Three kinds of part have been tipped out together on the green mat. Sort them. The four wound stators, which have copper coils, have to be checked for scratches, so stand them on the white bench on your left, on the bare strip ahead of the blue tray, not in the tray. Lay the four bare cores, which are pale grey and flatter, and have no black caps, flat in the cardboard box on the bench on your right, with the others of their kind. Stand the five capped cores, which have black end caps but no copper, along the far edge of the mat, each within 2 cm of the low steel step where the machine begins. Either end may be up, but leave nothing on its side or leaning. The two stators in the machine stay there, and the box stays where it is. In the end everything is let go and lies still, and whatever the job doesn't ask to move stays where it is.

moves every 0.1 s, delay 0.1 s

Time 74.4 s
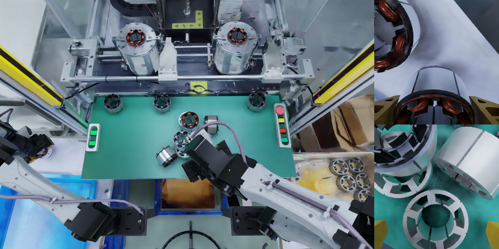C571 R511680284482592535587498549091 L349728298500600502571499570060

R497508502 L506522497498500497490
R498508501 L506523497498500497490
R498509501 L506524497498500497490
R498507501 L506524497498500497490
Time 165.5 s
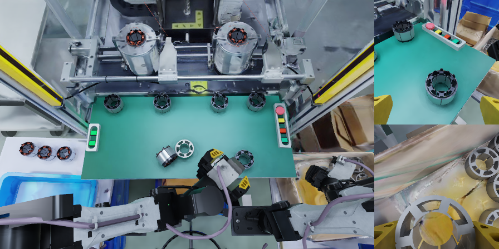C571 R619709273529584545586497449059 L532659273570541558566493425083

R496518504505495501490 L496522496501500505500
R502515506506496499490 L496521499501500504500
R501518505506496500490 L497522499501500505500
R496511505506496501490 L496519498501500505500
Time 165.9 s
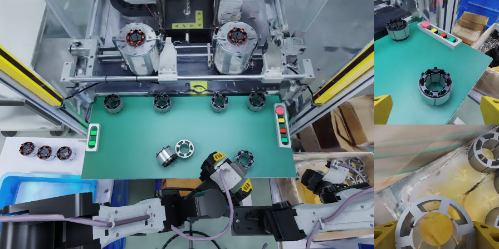C571 R620717271529584545586497449059 L534662273571541558565493425083

R494507507506496501490 L496517499501500505500
R495506508506496501490 L497514500501500504500
R495507507505496501490 L497513501501500504500
R494506507505496501490 L498512501501500503500
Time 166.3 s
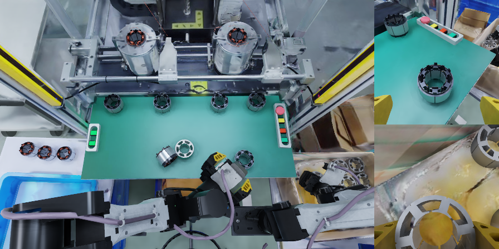C571 R620720271529584545586498449059 L534664273570542558565494425083

R494505507505496501490 L499510502
R494505507505497501490 L499510502501500503500
R494505507505497501490 L499510502501500503500
R494504507505497501490 L500508501
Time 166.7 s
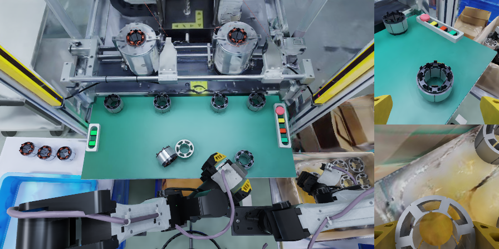C571 R619724271529584545586497450059 L534666273570543557565495425083

R494501507505497502490 L500507501
R494498507505497502490 L500505501
R494496507506497501490 L500504501
R493496506505497501490 L500504501
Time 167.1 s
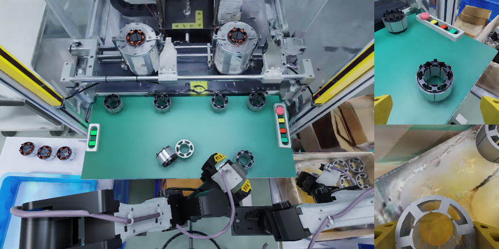C571 R620725271529584545586497450059 L534666273570543557565495425083

R493497506505497502490 L499505501
R492497506505497502490 L499504501
R493497506505497502490 L499503501
R494498504503497501490 L499502501
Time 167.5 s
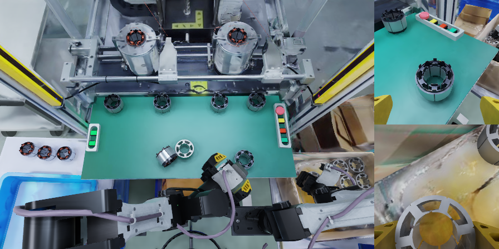C571 R619725272528583548587499451059 L534667273569543557565496424083

R495499502 L499501501
R496499501
R498500500
hold
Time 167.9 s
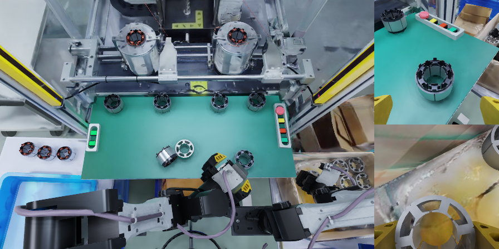C571 R619724273527582550588500452059 L534667273569543557565497424083

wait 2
R499504499 L504509506500500500508
R500508499 L510517511501500500508
R499511499 L514525514
R500511500 L517524512
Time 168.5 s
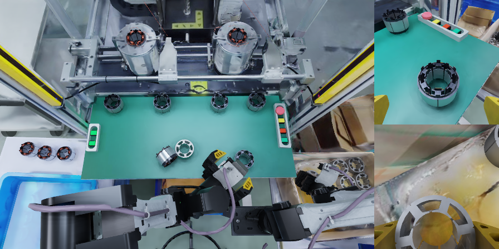C571 R617726273526583550588501453059 L536672277568542560567497426091

R502507500 L514514507
R505505500 L513511505499503500500
R507505501 L513510504499503500500
R507505501 L513511505
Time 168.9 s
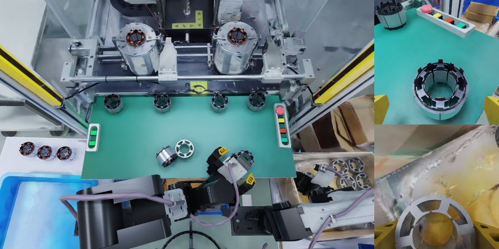C571 R616728273525583550588502453059 L540676280568543559567498425091

R506504501 L510509502
R506504501 L509507502
R507504501 L509506502
R507504501 L508506502
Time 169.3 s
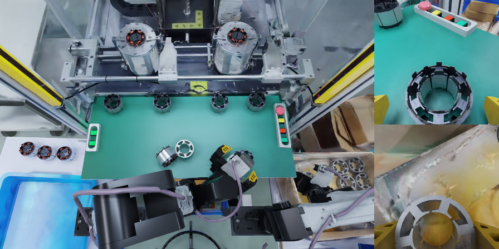C571 R616730273525583550588502453059 L542679282568543559566498425091

R506504501 L508506501
R506504501 L508506501
R505504501 L507506501
R505503501 L505504500
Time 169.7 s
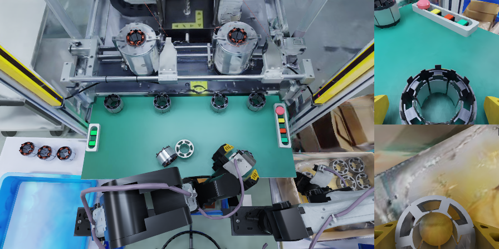C571 R616731273525583550588502453059 L544681283568543559566498425091

R505502501 L504502499
R505501500 L504501498
R505501500 L503501498
R505501500 L503501498
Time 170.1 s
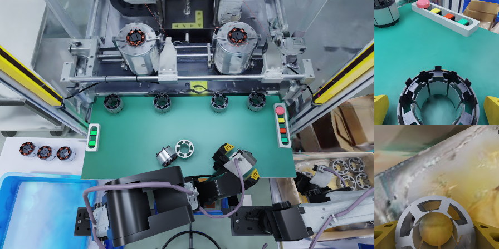C571 R617731273526583550588501453059 L544681284568543559566498425091

R504501500 L503501498
R503501500 L502501498
R502501499 L501501499
R502501499
